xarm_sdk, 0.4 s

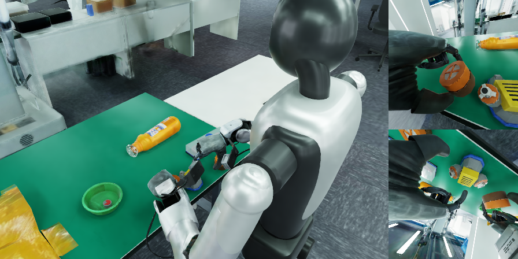R 341 -26 99, 7 37 -93, 57 74 34, 83, tips 36 84 126, 40 166 138, 23 110 67, 1 114 69, -21 114 67. L 376 113 86, 10 -41 -91, -100 -3 -9, 58, tips 73 -104 124, 74 -149 141, 47 -101 73, 25 -111 71, 5 -114 70. Camera -179 653 886, 53 -62 -58, -76 -65 0
right.set_servo_cartesian([340.9, -26.1, 99.2, 159.8, -9.2, 145.7])
right.set_gripper_position(681)
right.move_thumb(35.5, 84.3, 126.3)
right.move_index(39.6, 165.8, 138.3)
right.move_middle(23.2, 110.2, 67.3)
right.move_ring(0.7, 114.0, 68.6)
right.move_little(-20.7, 114.4, 67.3)
left.set_servo_cartesian([376.4, 112.8, 86.3, -174.2, -24.5, -90.5])
left.set_gripper_position(509)
left.move_thumb(73.2, -103.7, 124.4)
left.move_index(73.7, -148.9, 141.1)
left.move_middle(46.9, -101.1, 72.5)
left.move_ring(25.4, -110.9, 71.4)
left.move_little(4.5, -114.3, 70.2)

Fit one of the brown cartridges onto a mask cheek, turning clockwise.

right.set_servo_cartesian([340.9, -26.3, 99.1, 159.7, -9.2, 145.8])
right.set_gripper_position(712)
right.move_thumb(35.6, 85.0, 126.2)
right.move_index(39.6, 165.3, 138.3)
left.set_servo_cartesian([367.4, 80.9, 93.7, -177.8, -33.5, -82.3])
left.set_gripper_position(472)
left.move_thumb(73.2, -103.6, 124.5)
left.move_index(73.7, -149.1, 141.1)
